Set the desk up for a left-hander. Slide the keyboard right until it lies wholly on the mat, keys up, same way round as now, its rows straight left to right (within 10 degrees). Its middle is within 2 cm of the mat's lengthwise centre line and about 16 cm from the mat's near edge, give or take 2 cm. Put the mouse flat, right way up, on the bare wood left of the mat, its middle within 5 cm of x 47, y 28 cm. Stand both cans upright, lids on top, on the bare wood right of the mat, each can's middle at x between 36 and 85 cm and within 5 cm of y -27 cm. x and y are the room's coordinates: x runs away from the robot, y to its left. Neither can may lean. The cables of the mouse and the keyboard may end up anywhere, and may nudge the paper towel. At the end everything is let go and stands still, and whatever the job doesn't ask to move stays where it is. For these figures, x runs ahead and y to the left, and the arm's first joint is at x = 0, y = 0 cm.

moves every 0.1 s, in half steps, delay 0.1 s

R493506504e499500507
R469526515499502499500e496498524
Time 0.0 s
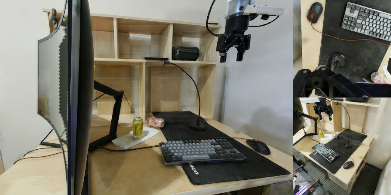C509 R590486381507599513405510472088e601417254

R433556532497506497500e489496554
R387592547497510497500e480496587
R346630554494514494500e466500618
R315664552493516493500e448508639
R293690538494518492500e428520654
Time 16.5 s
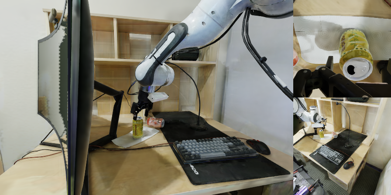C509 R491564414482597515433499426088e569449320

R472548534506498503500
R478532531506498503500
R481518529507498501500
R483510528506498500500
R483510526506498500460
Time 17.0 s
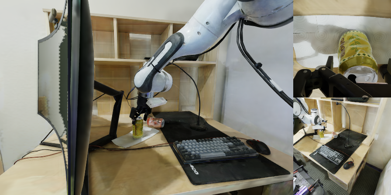C509 R489568415481597515433498426088e567453323

R485512524506498500460
R489514520506498500460
R493512516503500500460
R496508510503500500460
R499502504500502500460
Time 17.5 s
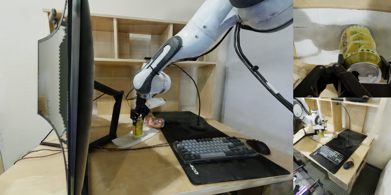C509 R487569418481597517434500425055e567455324

R500502500500502500460
R501502499500502500460
R501502496500500500460
hold
hold
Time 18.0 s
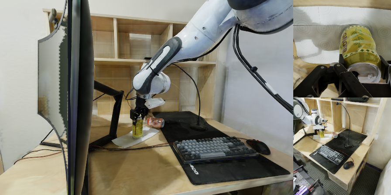C509 R487569419481597517434500425055e567455324

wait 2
R503480497
R504460496
R518436493
R534412488
R549406481
R560410470
R552434464493498499490
R538456461491496497490
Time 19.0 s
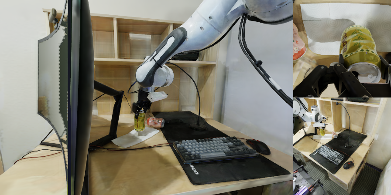C509 R492558421480596521432502426055e570450321

R522474463491496497490
R514482466491496497490
R511482469493496499490
R510480473493496499490
R508478477494496500490
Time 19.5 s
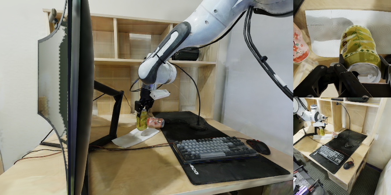C509 R494557418481596519433502426055e572447319

R507482484
R506490491
R504498496
R500504500
R497506503
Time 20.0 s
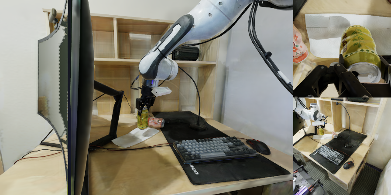C509 R495554416481597517434500425055e573444318

R496504504
R494502506
R494502506
R494502506
R496502507
R496502507
R496502507
R496502507
R496502507
R496502507
R496504504
R497504503
R497502503
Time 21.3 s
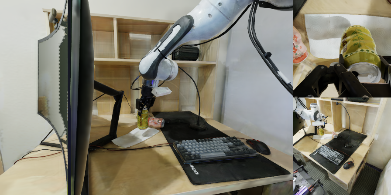C509 R495555416481597517434500425055e573445318

hold
hold
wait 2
R530500501500506500490
R559502502500512500490
R568502502500514500490
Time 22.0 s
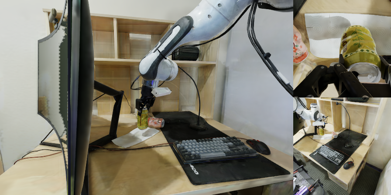C509 R496555417480597517433500426055e574445318

R589500498499518499490
R600494489500520497490
R610488485500522497490
R593486479500518497490
R594486478500518497490
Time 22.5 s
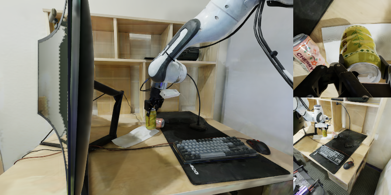C509 R511557421482597519426499433055e578442318

R597486478500520497490
R607488479500522497490
R592488478499520499490
R594488478499520499490
R597488478499522499490
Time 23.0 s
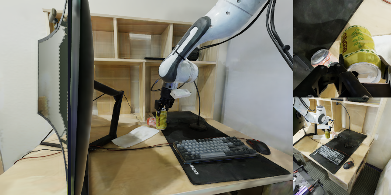C509 R525557421484597520420499441055e583438316

R606488478500522497490
R589488478500518497490
R592488478501520499490
R592488478500522500490
R603488478500522500490
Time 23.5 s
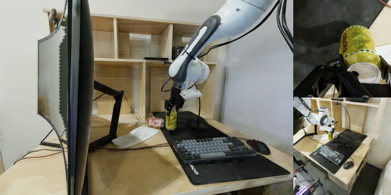C509 R541557422486597522414499449055e587436313

R586488478499518499490
R590486479500518497490
R590486479500520497490
R599488479500522500490
R583488478500520500490
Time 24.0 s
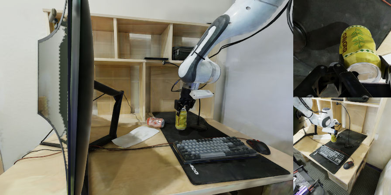C509 R557557423489597523409500459055e591434312

R587488479500520500490
R590488479500520500490
R597488480500520500490
R580488481499518499490
R582488482499518499490
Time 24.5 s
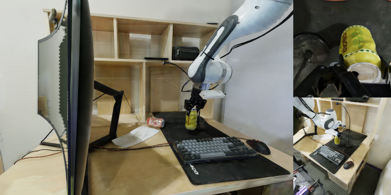C509 R573557424492597524405499470055e595432311

R585488485499518499490
R595490486500520500490
R579490485500518500490
R582490488500518500490
R582490491500518500490
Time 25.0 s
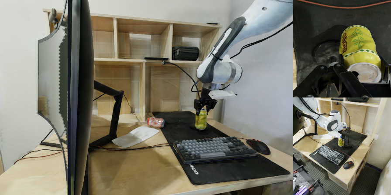C509 R588557425494597525402500480055e598432311

R590490493500520500490
R575490495500516500490
R578490500500518500490
R578490509500518500490
R588492516500520500490
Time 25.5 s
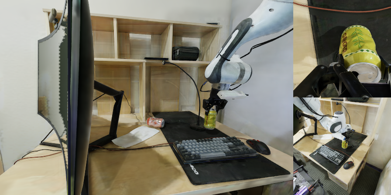C509 R603557427497597526400500490055e601433311

R571494513499518499490
R574500519497518500490
R575504523496520501490
R584504529496522501490
R571506522493518501490
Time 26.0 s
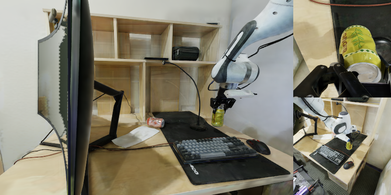C509 R618556431501596528400501501055e605434313

R572506523493518501490
R574504527494520503490
R581504532494522503490
R568504525494518503490
R565520525493518501490
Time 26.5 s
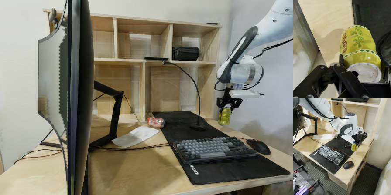C509 R632556437503596528401500511055e608439317

R557534522493516501490
R553542521494516503490
R545540516494514503490
R531540511494510503490
R518534504496508501490
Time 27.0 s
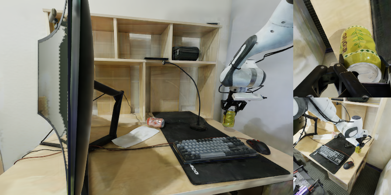C509 R641562441505596527402500517055e611444322

R507530501496506501490
R503526500
R503522500
R503514500
R504514501
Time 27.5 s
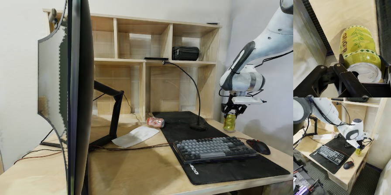C509 R641568440505597525402500518055e612448325

R504514501
R504516501
R504512501
R503508500
R503508500
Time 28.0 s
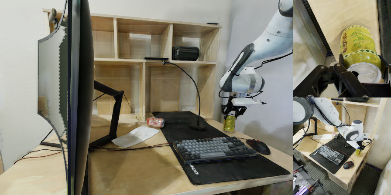C509 R642569441505597525402500518055e612449326

R501508499
R501508499
R501508499
R501508499
R501508499
R501506499
R503506497500500500533
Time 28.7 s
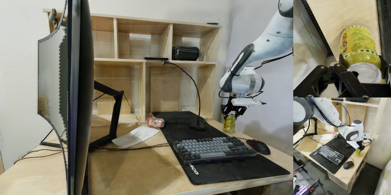C509 R642569441505597525402500520055e612449326

R503506497499500499533
R503506497499500499533
R501502499500500500526
R503492503501498499517
R503486503501498499508
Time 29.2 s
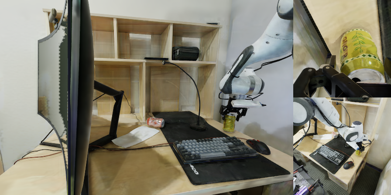C509 R642572440505597525402500520088e612450327

R501486501
R501490499
R500494494
R499494493
R499496493
